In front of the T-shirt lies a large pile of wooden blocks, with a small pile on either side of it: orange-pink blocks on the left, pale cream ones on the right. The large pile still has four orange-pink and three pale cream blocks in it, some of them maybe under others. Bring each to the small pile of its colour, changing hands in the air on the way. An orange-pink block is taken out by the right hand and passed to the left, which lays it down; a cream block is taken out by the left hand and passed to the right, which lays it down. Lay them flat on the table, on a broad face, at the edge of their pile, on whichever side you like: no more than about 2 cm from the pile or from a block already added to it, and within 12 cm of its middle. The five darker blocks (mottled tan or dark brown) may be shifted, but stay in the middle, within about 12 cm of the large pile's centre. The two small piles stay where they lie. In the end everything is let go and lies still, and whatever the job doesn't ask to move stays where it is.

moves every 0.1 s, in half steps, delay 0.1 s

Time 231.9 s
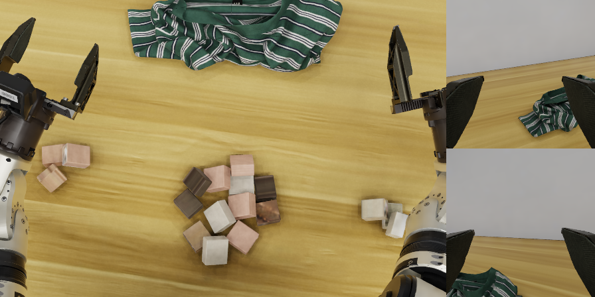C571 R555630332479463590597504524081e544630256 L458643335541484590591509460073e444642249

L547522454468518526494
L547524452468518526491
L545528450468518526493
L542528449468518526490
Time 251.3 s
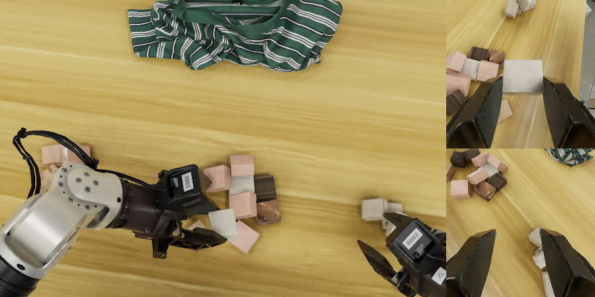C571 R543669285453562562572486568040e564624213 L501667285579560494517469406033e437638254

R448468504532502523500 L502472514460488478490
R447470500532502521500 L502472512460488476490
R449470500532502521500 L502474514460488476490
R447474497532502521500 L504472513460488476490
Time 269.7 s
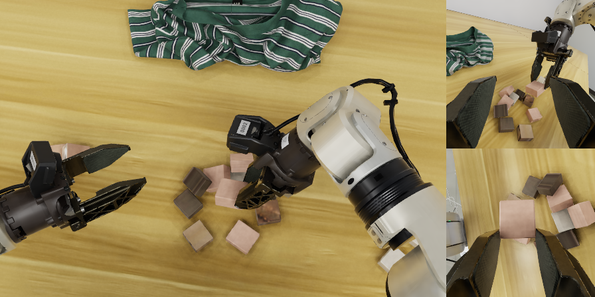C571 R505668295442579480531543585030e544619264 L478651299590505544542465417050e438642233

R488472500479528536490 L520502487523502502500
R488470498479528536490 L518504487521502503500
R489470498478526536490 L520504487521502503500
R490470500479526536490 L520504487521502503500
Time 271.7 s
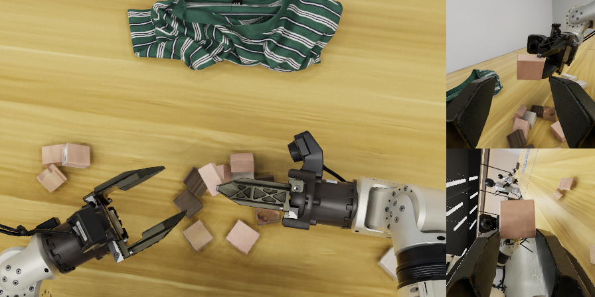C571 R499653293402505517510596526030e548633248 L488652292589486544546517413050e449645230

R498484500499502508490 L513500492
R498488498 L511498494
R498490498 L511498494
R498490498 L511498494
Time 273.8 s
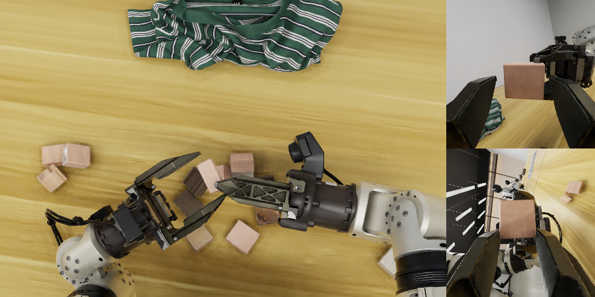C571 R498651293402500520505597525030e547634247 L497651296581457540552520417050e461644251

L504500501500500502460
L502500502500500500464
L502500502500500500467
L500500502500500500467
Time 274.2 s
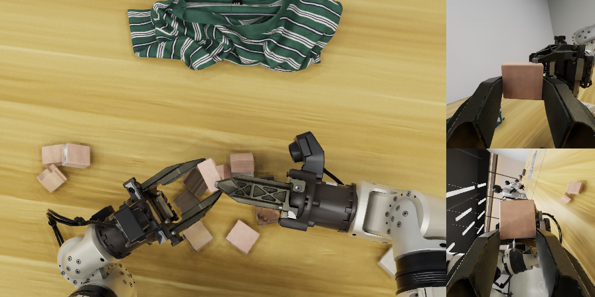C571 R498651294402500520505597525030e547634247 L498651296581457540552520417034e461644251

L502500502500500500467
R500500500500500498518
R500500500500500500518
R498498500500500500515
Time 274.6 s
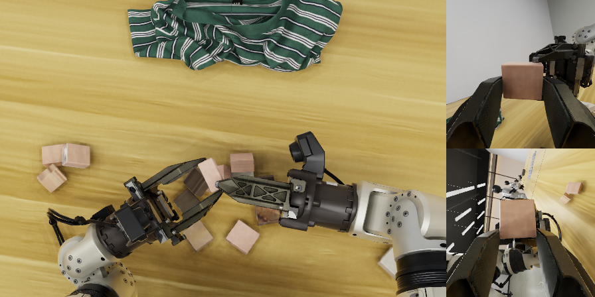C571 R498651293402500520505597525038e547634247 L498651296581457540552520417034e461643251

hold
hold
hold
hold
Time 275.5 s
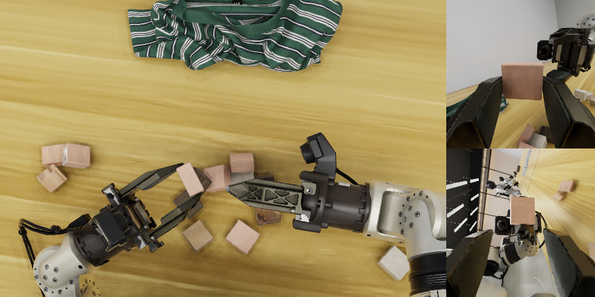C571 R503653292402509517514595529046e550633246 L490655296584471546553519417034e451645242

R507528493517488465500 L459518509475500530490
R505532493518488461500 L456518513473498533490
R507532495518488461500 L450520516473498535490
R507532495518488461500 L448520517473496535490
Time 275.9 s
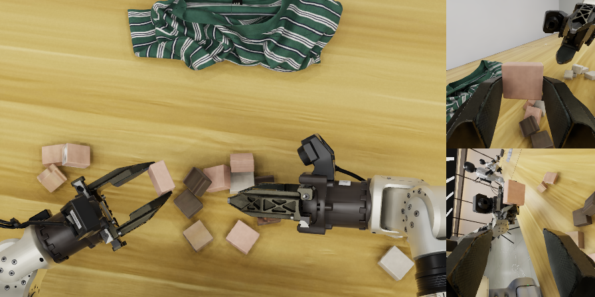C571 R503657291405528512530587540046e552631246 L481659298587496549549517414034e437642236

R507534495516488459500 L440522520473494535490
R508532497518486459500 L438522520473494535490
R510532496518488459500 L435522521474492537490
R510532496518488459500 L434520519473492535490
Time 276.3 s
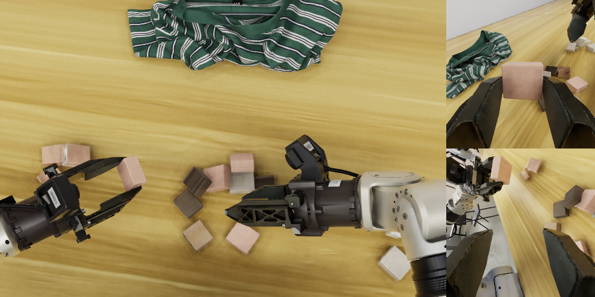C571 R503662290411545509543576549046e553631247 L473663300585520548547514413034e429637236

R510532496516488461500 L432520519473492535490
R511534494516488459496 L430520520473492535490
R512532496518488459500 L433516521474492537490
R512530498518488459500 L431516521476492536490
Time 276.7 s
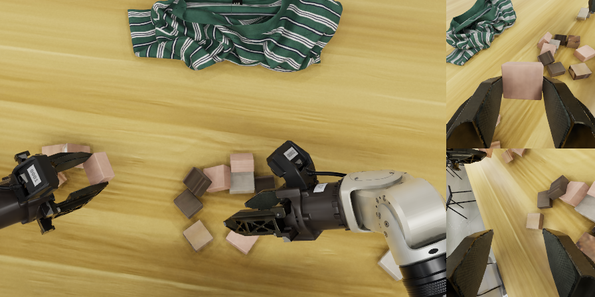C571 R504667288422562507553560560044e553631247 L462667303576546545547509412034e423632238

R514532498518490459500 L430516520476492536490
R512532498518490461500 L432520515474492537490
R510530498518488461500 L426524516472492539490
R510532498516488461500 L426524516472492539490
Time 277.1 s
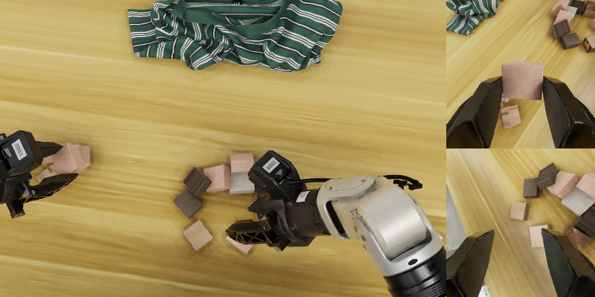C571 R505672287437577509560541569043e552631248 L453670306564566539547506412034e419626244

R512530498518488459500 L423526515472492539490
R510520500512492472500 L442518507480492528490
R511516502512494474500 L446516507484492525490
R511516504512494476500 L448512506484494525490
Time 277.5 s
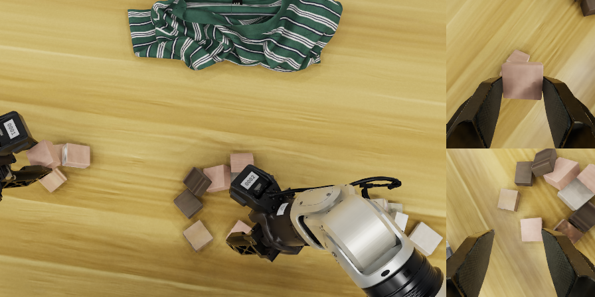C571 R506676286453587512561523576043e550632249 L444675308549583528548501412034e419623251

R509518503512494476500 L445508513484494527490
R511512504509496482500 L457504507491494520490
R507508505508496485500 L460506504492494515490
R509508505508498485500 L464502506492496515490
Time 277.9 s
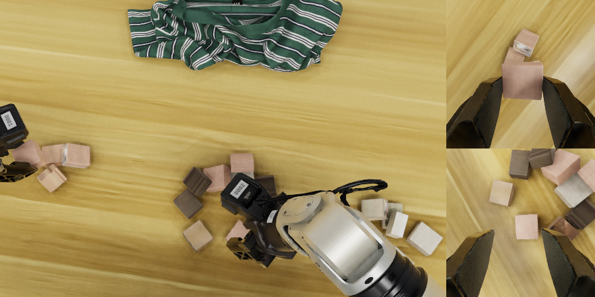C571 R506679286460591514560514579043e549632249 L439677309540589522549500413034e420621255

R509508505508498485500 L463500510492496515490
R509508505508498487500e501494508 L467502507494496513490
R509508505508498487500e502492510 L469502507494496513490
R504508501504496489500 L471500507496496513490
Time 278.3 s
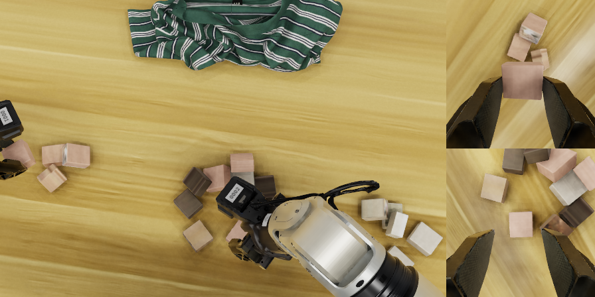C571 R507680286467593518560506580043e548632250 L435678310533593518549499413034e421621258

R504508501504498489500 L473498508496496511490
R505506503505498491500 L479498506497496509490
R505502503503500493500 L483496507501496504490
R505500505 L487494504
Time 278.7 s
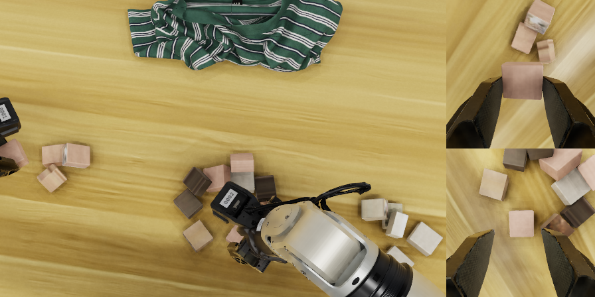C571 R506681285471594518558502581043e548632250 L433679310529595514550498413034e422620260

R505500505 L489492506
R505500507 L491492506
R505500505 L491492506
R505500505 L491492506
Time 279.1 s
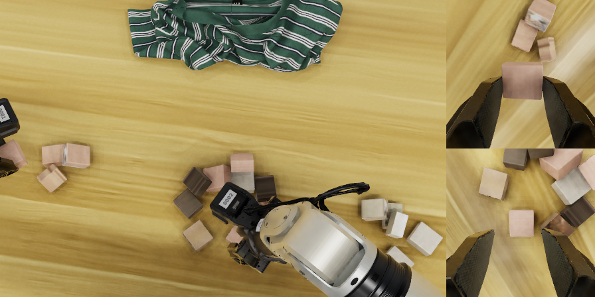C571 R507681286472594519558502581043e547632251 L432679310528595515550498413034e422620260

L492496503
L494498503
L496498501
hold
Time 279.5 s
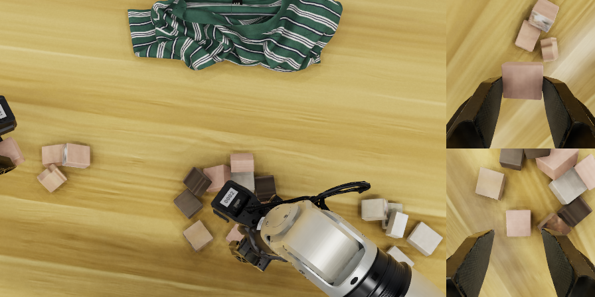C571 R507681286472594519559501581043e547632251 L431678311528595516551499414034e422620260

hold
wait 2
R496514503 L502518502503514508490
R493526505502500502500 L506536501506528513490
R489536508 L506552499507534515490
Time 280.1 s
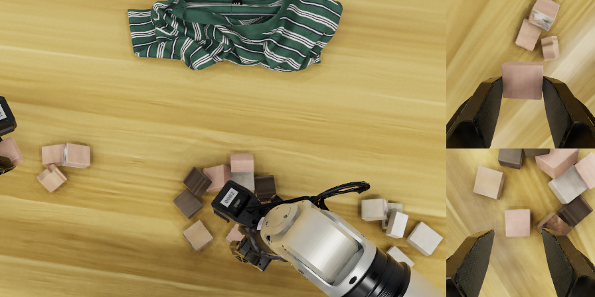C571 R507682287473594520559500581043e547632251 L431679311527595516547501412034e423620260

R485540509 L508552501506534513490
R485540507 L506548501506526509490
R487538506 L504544501503520508490
R490530504 L502534500501512506490
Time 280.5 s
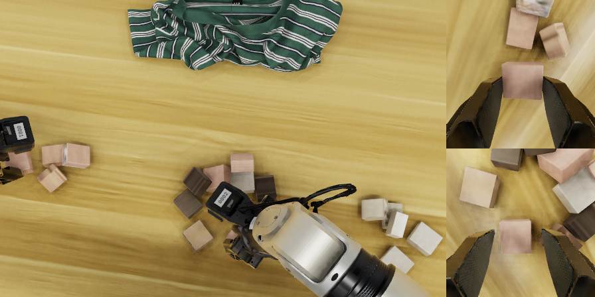C571 R505688288472594521559500581043e545633251 L432687311523596515532507405034e426623262

R492524501 L502528500501506504490
R494514501 L500520498
R494510499 L504514499
R493504497500498502460 L504506501500502500514
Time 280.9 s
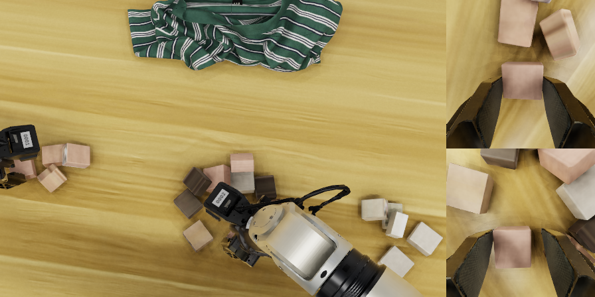C571 R505692289473594521559499581043e543634251 L432692311522596515529509405034e428625263

R495502497500498502460 L506504501500504500511
R493500497500498502471 L506502501500504500509
R493500497498498502471 L508502501
R495500497498498500471 L508502501
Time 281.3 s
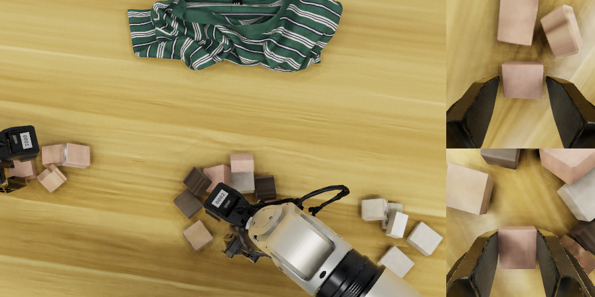C571 R505692289472594521559499581030e543634251 L432692311522596515528509404044e429625263

L504502501
R500474500499502504490 L502476502499502496500
R500448500495504509490 L502452500501502494500
R492428501493506519490 L513436496505504483500
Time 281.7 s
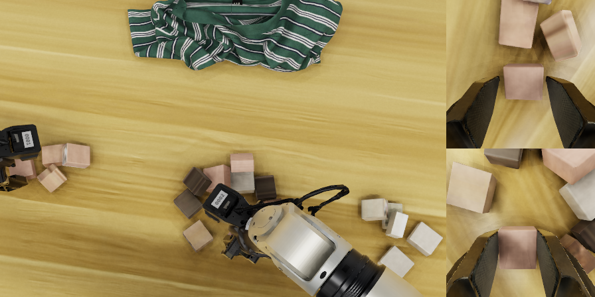C571 R504691289471594520558500581030e544633251 L432690311522596515527509404044e428624263

R494426501488508524490 L525434494508504474500
R494436501485510533490 L537438492511506466500
R492442503484512537490 L547440492512508462500
R491452506482514541490 L561450486513510457500
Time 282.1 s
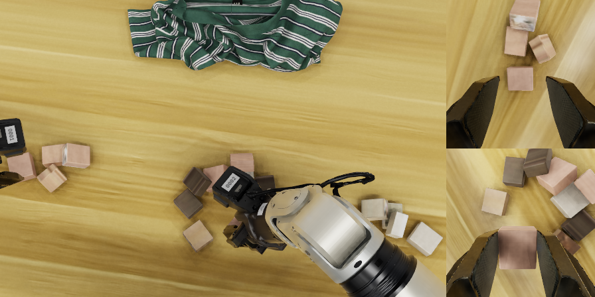C571 R504680289459590515561515578030e548631251 L435681309535592518525509404044e422621258

R489456508483514543490 L566454483515510457500
R491462508481516546490 L570458482517510457500
R493464507481516544490 L568456483517510457500
R491464508481516544490 L568456485517508457500
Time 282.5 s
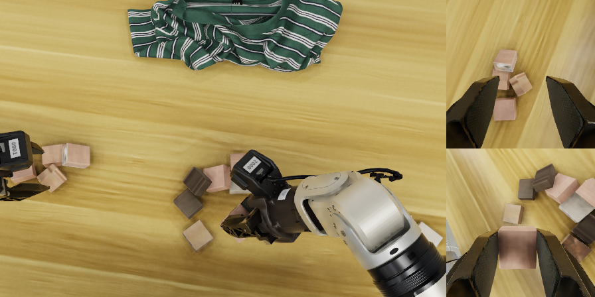C571 R502673289439579510561538570030e551630250 L446675305557580520521509403044e419622252

R493462509481516544490 L570458480517508455500
R493462509483516545490 L570458480517508457500
R495462509483516543490 L568458481517510457500
R495462509483516543490 L568458481515510457500
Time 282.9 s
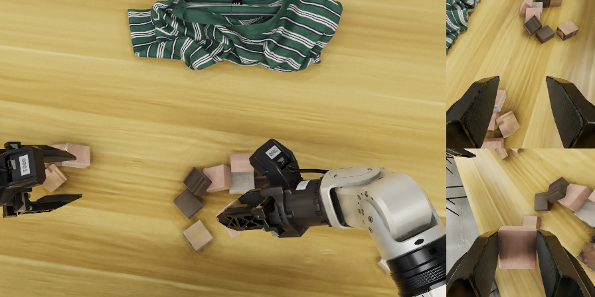C571 R501668290422563507554560559030e552630249 L458670301576561522519512403044e420625247

R496460511481516544490 L565460477515508457500
R496460511481516546490 L565462473515508457500
R494460511481514546490 L563462474515510457500
R493460509483514545490 L563462476515510457505
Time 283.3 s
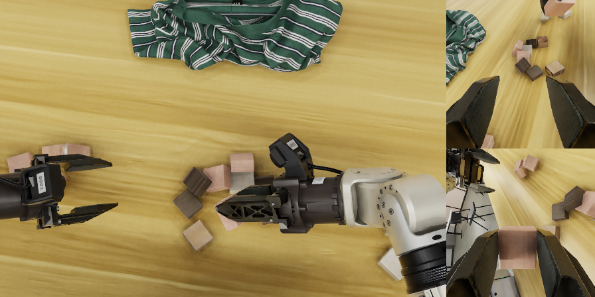C571 R500662291410543509542578547030e552630248 L470664297590538522517516403044e423630244

R495460509483516545490 L559466474514508459505
R495460509484516541490 L556470473512508462500
R498464511486514537490 L546474474509508468500
R497470509489510530490 L537480478506506473500
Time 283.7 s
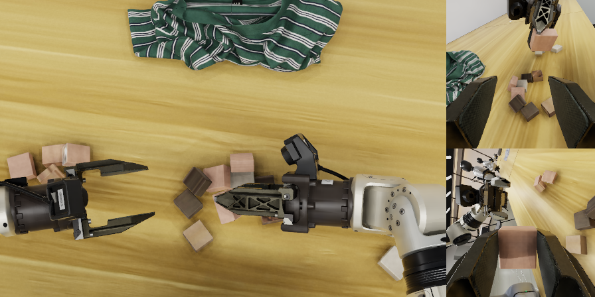C571 R499657292403522513526590536030e551632248 L481658293597514519516520403048e428636243

R499480506491506522490 L524486484503504483500
R501482504493506517490 L520488487504504485500
R501482504495506517490 L518488489504504487500
R499480504495504517490 L520488489504504485500
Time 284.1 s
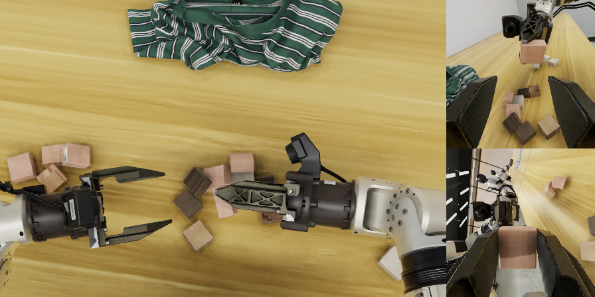C571 R499655293402512516517594530030e550633248 L486656291599504517515521403048e432638243

R499482504494504515490 L516490489504504487500
R499484504494504513490 L516490489502502488500
R499482504496504515490 L516490489502502488500
R500484502496504513490 L516490489502502488500
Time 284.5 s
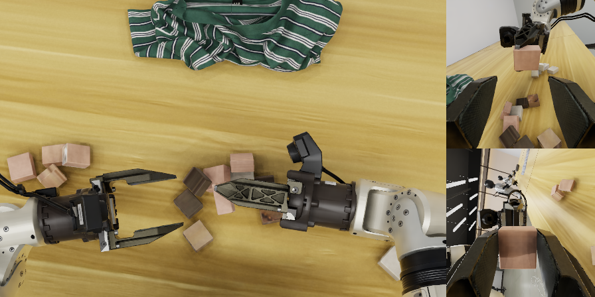C571 R498653293402506518511596527030e549633247 L489654290599497515515522404048e434640243

R500486502496504513490 L513494490502502489500
R500488502497502509490 L507494493501502494500
R500490502499502506490 L503496493
R500492502 L503498495
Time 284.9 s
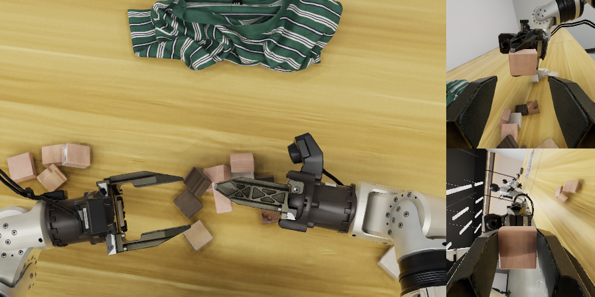C571 R498652293402502519507597525030e549633247 L490654289599493514515523404048e436641243

R500492502 L501496496
R500492502 L501496496
R500494502 L501498496
R500496502 L501500496
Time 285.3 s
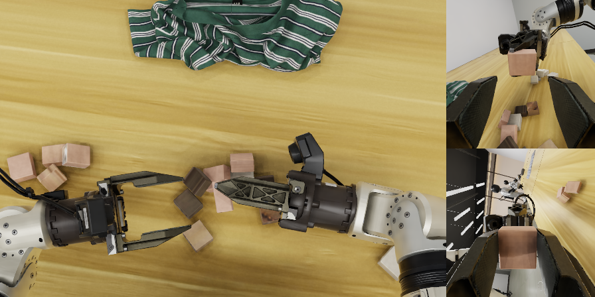C571 R498652293402501520506597525030e549633247 L491653289599492514515523404048e436641243

hold
hold
hold
hold
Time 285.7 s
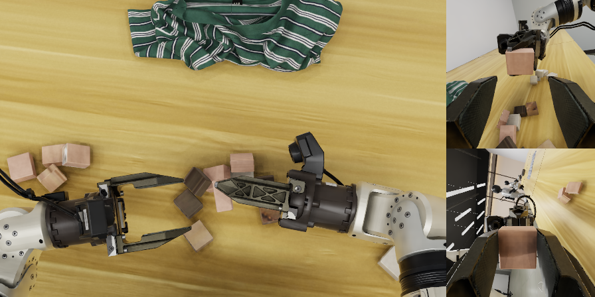C571 R498651294402500520506597525030e549633247 L491653288599492514515523404048e436641243

L519498505500500498500
L536496510497502496500
L547496513
L544500511498502498500
L536502508
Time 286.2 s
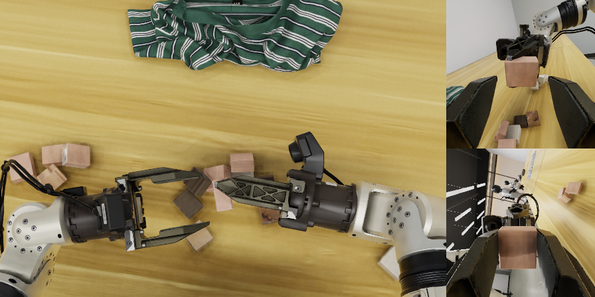C571 R498651294402500520506597525030e549633247 L497652290599489513515522404048e439642244

L530502507
L517504505
L513502504
L507502503500500502460
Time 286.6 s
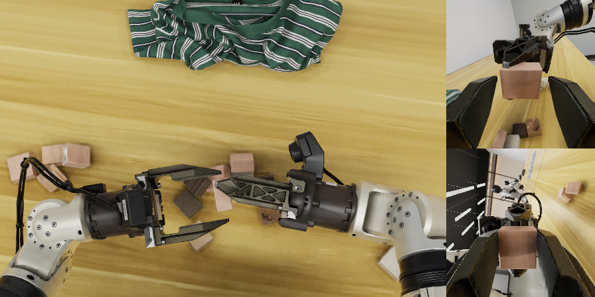C571 R498651294402500520506597525030e549633247 L501652290599489513515521403048e441643246

L506500501500500502460
L504500501500502502466
L504500501500502502467
L504500499500502502468
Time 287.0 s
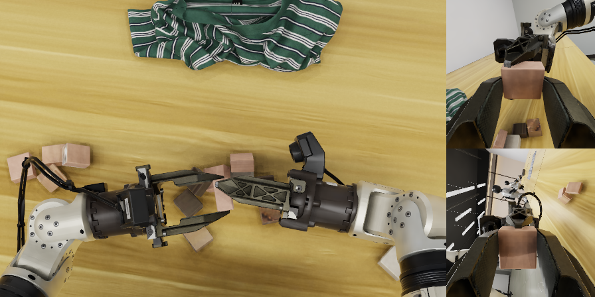C571 R498651294402500520505597525030e549633247 L501652291598489514516521403033e441643246

L504500499500502502467
R498500500500500500518
R500500498500500500518
R500500498500498500515
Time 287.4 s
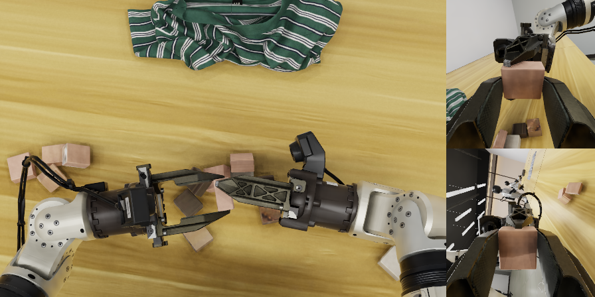C571 R498651294402500520505597525045e549633247 L502652290599490512514521403033e441643246

hold
hold
hold
hold
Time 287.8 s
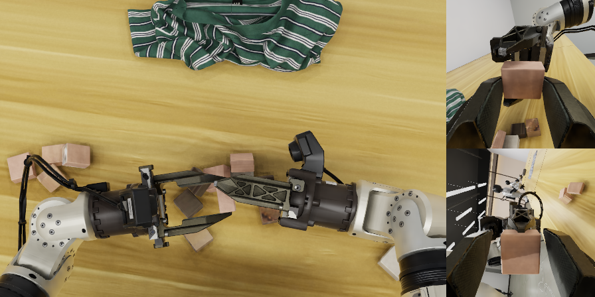C571 R498651294402500519505597525047e549633248 L502652290599490512514521403033e440642245

R514506498505496491500 L482502501497496505490
R528508495510492486500 L465506500494494511490
R526512498515488479500 L454510501491492518490
R520514499518484477500 L450512506487490522490
R509520503522480472500 L451516508486490527490
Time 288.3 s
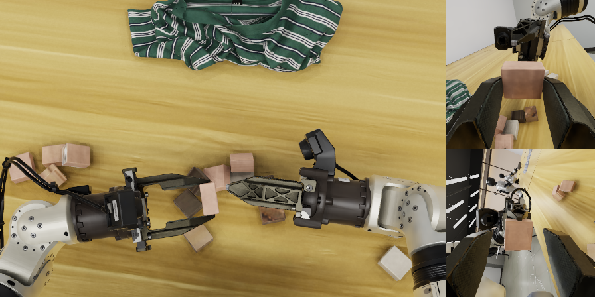C571 R502652293401507515511594532047e551631249 L496654290599499515515519403033e436641243

R503526506523480468500 L451516508484488529490
R499528506525478468500 L449518510485486531490
R499526506525478468500 L447520511483486533490
R499526508525478468500 L447520513483486533490
